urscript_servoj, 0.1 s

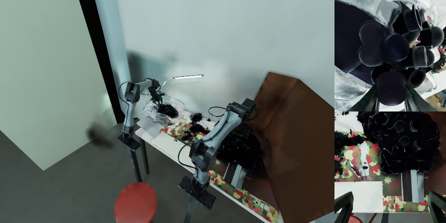R joints -12 77 99 -83 -7 -11, 279 -351 326, 49 1 -87, 1 -100 -1, 98. L joints 11 115 103 -76 27 5, 400 311 159, 13 -44 -89, 7 -89 45, 34. Camera -382 -388 881, 63 49 -61, 62 -79 0
servoj([-0.2161, 1.3437, 1.7312, -1.4531, -0.1200, -0.1905]) # right
rq_move(0) # right
servoj([0.1977, 1.9988, 1.8034, -1.3254, 0.4700, 0.0806]) # left
rq_move(168) # left

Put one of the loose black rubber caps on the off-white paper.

servoj([0.0734, 1.8742, 1.7978, -1.4132, 0.4126, -0.0426]) # left
rq_move(181) # left
